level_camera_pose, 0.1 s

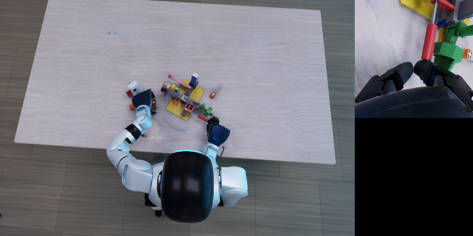R 152 964 195, -19 83 53, 26 -47 84, 0, tips -14 88 123, -12 94 121, -51 51 54. L -111 971 295, 35 93 3, -13 2 99, 65, tips 8 44 128, 8 120 135, 43 43 56. Camera 996, 0 97 23, 100 0 0
R538741299481583553526453584000t500500500i500500500m500500500 L472743324535593503487502599065t500500500i500500500m500500500

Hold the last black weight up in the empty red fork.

L473745324535594503487501599071t500501500i500499500
